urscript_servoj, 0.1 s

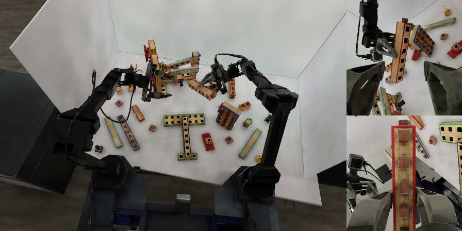R joints 4 32 -4 64 98 -6, 387 -61 244, -40 86 -32, -32 -46 -83, 31. L joints -4 -9 34 -74 70 -27, 317 74 331, 15 -91 -39, -75 15 -65, 56. Camera -197 31 996, 50 3 -87, 7 -100 1
servoj([0.0645, 0.5588, -0.0771, 1.1184, 1.7054, -0.1038]) # right
rq_move(137) # right
servoj([-0.0644, -0.1574, 0.5855, -1.2973, 1.2200, -0.4717]) # left
rq_move(46) # left

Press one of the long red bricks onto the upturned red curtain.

servoj([0.0785, 0.5189, -0.0296, 1.1898, 1.7304, -0.1061]) # right
rq_move(255) # right
servoj([-0.0738, -0.1554, 0.5812, -1.3112, 1.2187, -0.4643]) # left
